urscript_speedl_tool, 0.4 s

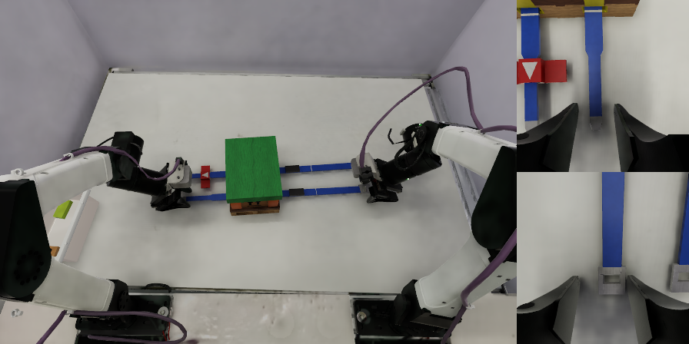R 293 683 290, -56 83 -5, -9 0 100, 51. L -192 666 265, 76 64 3, 5 -1 -100, 36. Camera 706, -1 89 45, 100 1 0

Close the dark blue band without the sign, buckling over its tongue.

speedl(in_tool([-0.002, -0.002, 0.000, 0.01, 0.01, 0.01]), a=5) # right
rq_move(163) # right
speedl(in_tool([0.000, 0.001, 0.002, 0.00, -0.01, 0.00]), a=5) # left
rq_move(206) # left
